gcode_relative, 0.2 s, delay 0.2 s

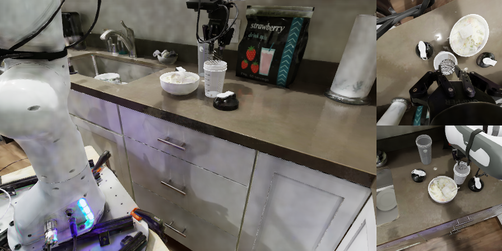R 598 88 174, -3 1 -100, 3 100 1, 46. Camera -23 -498 352, 55 66 -51, 77 -64 0

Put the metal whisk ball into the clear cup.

G91 G1 X0.0 Y0.2 Z-7.8 A-0.2 B0.0 C0.0 S5.1
